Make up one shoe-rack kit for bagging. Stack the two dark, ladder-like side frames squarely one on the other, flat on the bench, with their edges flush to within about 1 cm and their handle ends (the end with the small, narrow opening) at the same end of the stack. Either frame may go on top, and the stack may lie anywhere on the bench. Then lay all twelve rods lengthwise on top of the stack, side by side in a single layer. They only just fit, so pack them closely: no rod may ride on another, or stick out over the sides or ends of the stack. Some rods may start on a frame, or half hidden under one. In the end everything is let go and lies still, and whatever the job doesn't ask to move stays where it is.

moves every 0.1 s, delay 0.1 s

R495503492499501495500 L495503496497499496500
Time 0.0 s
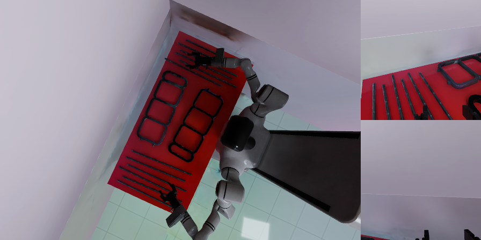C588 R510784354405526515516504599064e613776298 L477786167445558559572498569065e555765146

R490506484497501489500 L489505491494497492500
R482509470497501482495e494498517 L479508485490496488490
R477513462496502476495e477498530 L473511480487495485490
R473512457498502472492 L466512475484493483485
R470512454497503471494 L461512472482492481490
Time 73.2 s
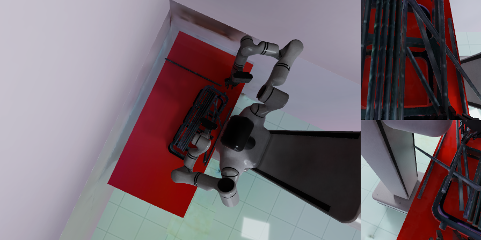C588 R574798315498591459400500504023e627729343 L544813243526596508585481450011e504756194

R470487506505489500500
R472488505504490501500
R473490498504489501500
R471492492505487501500
R477494493503490502500
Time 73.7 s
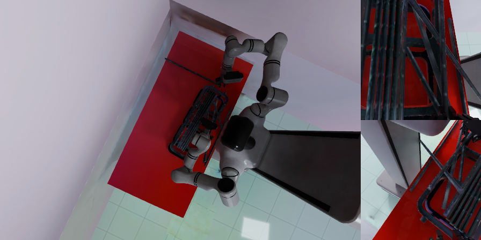C588 R561793316506594466401500485023e608727350 L544813243526596508585481450011e504756194

R487499485502493501500
R491504474502492500500
R492505468501491501500
R495505469500494501500
R498504481500496501500
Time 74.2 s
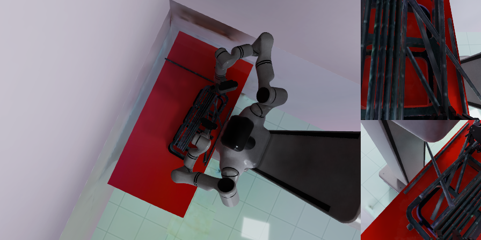C588 R555793306509595471404500472023e594729350 L544813243526596508585481450011e504756194

R498503484500496501505
R498504483501497500505
R498504481500497500500
R498502488
R499502490500498501500
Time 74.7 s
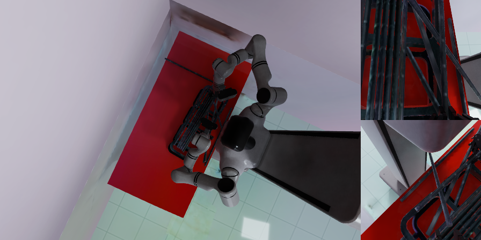C588 R554795297510595472406500467027e587731348 L544813243526596508585481450011e504756194

R499502490500498501500
R499502490500497500500
R499502492
R499502492
R499502492500498501500
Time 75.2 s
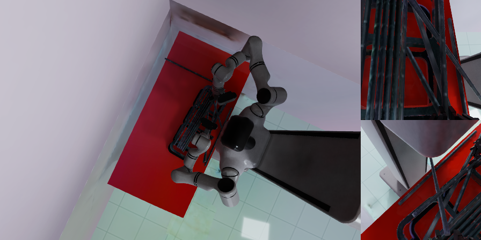C588 R554796293511596472407500464027e584732347 L544813243526596508585481450011e504756194

R499501492
R500501495
R500500498
hold
hold
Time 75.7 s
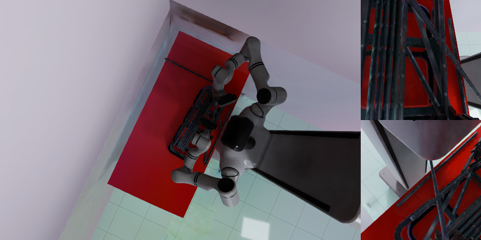C588 R554796291511596473407500463027e582733347 L544813243526596508585481450011e504756194

R500508497
R500515494
R501511495
R501509496
R500511496
R501509496
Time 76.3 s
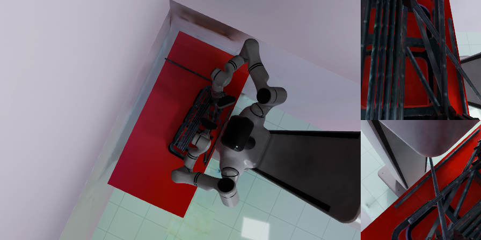C588 R554802290511596473407500463027e583737345 L544813243526596508585481450011e504756194

R501507497
R501507497
R501506497
R501506497
R501507497
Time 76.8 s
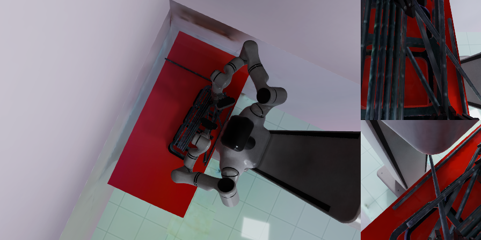C588 R554805288511596473407500463027e583739345 L544813243526596508585481450011e504756194

R501507497
R500504498500499500472
R500501499500499500472
R500500500500499500485
R500500500500500500489
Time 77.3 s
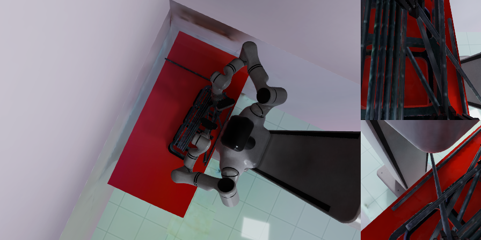C588 R554807288511596473407500462011e583741344 L544813243526596508585481450011e503755194

R500500500500500500489
R500500500500500500489
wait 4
L500490499
L499481498499500499491
L497476498
L496475496499500499491
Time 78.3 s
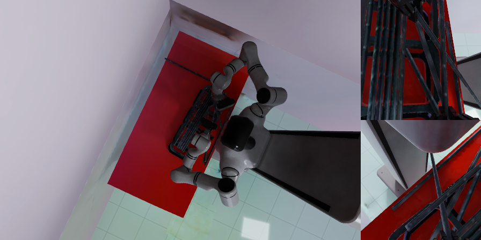C588 R554807288511596473407500462011e583741344 L544807243527596508585480451011e502753195

L495483492e486482496
L493492489e487484489
L491495488499500500491
L492496489
L493497488499500498491
